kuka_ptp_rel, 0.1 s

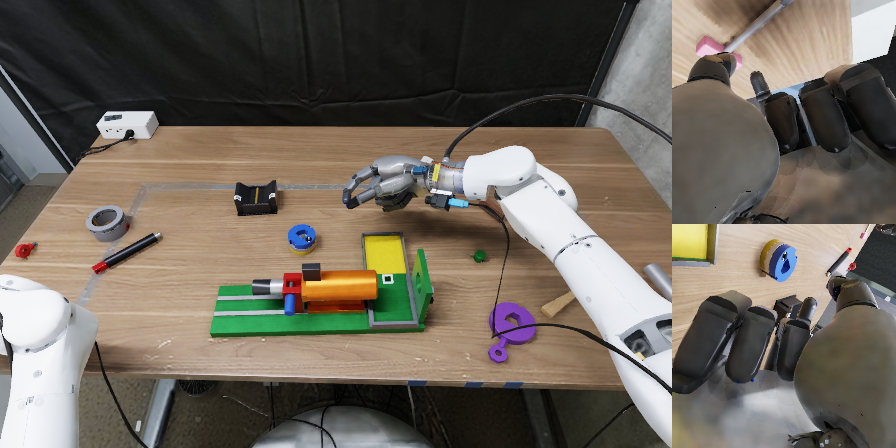R joints -29 -25 -24 -75 3 1 51, 569 1 140, -47 78 -42, -84 -24 49, 20, tips -54 -150 226, -52 -177 224, -27 -140 130, -8 -146 122, 9 -152 116. L joints 62 6 -16 -107 76 62 -23, 402 604 45, 28 6 -96, -19 98 1, 19, tips -57 157 217, -57 184 216, -28 152 127, -8 158 118, 9 162 111. Camera 64 4 642, 67 3 -74, 2 -100 -2

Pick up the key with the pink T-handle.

R: GRIP(22.7)
L: PTP_REL {A1 -0.21, A2 -0.48, A3 -0.30, A4 0.90, A5 -0.88, A6 -0.62, A7 1.45}
L: GRIP(21.2)
